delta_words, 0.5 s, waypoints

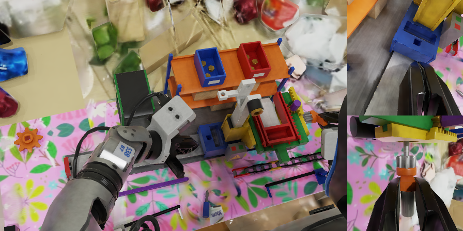R 345 644 328, -42 68 60, -16 -71 69, 14. L 103 674 281, 76 59 28, 52 -28 -81, 0. Camera 715, 9 89 45, 100 -10 0

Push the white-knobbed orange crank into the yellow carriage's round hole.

R left 8 up 1 near 1 cw 1 close 14 L right 6 down 4 near 1 tipaway 0
